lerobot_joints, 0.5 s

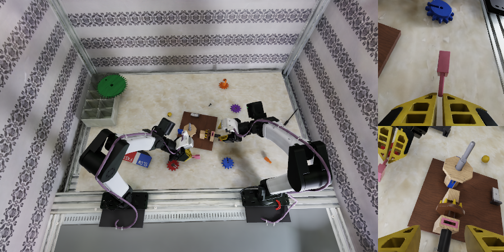R joints 11 81 44 -25 -53 -73, 265 -123 124, 14 83 -53, 97 -2 22, 38. L joints -33 94 40 -10 50 36, 181 21 58, -21 -78 -59, -96 3 29, 3. Camera -177 22 957, 50 0 -87, -2 -100 -1
{"right_j1.pos": 10.8, "right_j2.pos": 81.5, "right_j3.pos": 43.7, "right_j4.pos": -24.8, "right_j5.pos": -52.7, "right_j6.pos": -72.8, "right_grip.pos": 41, "left_j1.pos": -33.1, "left_j2.pos": 94.2, "left_j3.pos": 40.4, "left_j4.pos": -10.1, "left_j5.pos": 49.6, "left_j6.pos": 35.8, "left_grip.pos": 3}

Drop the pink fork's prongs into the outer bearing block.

{"right_j1.pos": 19.2, "right_j2.pos": 80.0, "right_j3.pos": 39.3, "right_j4.pos": -9.5, "right_j5.pos": -56.0, "right_j6.pos": -84.6, "right_grip.pos": 42, "left_j1.pos": -26.6, "left_j2.pos": 101.4, "left_j3.pos": 38.9, "left_j4.pos": -5.2, "left_j5.pos": 65.4, "left_j6.pos": 30.2, "left_grip.pos": 1}
